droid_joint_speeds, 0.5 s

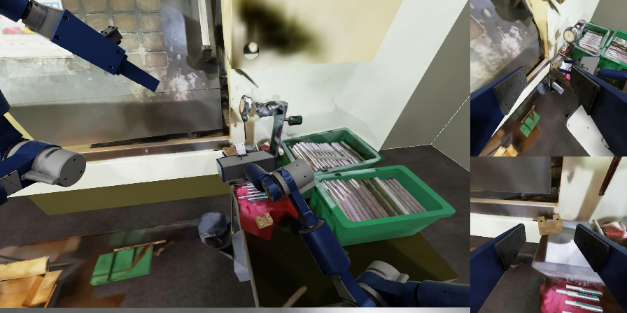R joints -66 106 57 -97 -20 63 19, 647 2 133, 87 26 -43, 28 -96 0, 68. L joints -165 -95 105 -105 -43 127 -15, 558 198 424, 53 -47 -71, -67 -74 0, 59. Torso joints 403. Base. Head 0 41. Camera 115 -3 588, 75 0 -66, 0 -100 0

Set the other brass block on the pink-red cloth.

[0.07, 0.01, 0.04, 0.16, 0.02, -0.09, -0.01, 0.22, 0.00, 0.00, 0.00, 0.00, 0.00, 0.00, 0.00, 0.33, 0.000, 0.000, 0.000, 0.000, 0.00, 0.00]
